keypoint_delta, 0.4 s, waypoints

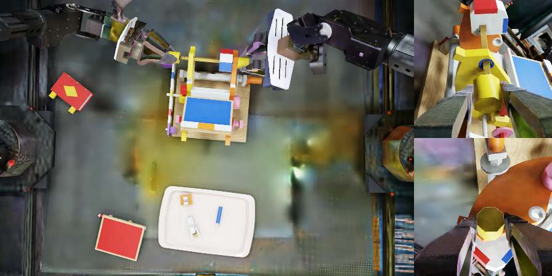R 76 725 192, -52 86 -5, -10 -12 -99, 22. L -79 733 207, 94 15 -30, -7 -78 -62, 21. Camera 846, -1 100 4, 100 1 0

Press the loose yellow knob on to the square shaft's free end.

R500500500498497478502503522 L503498500502516513499483486
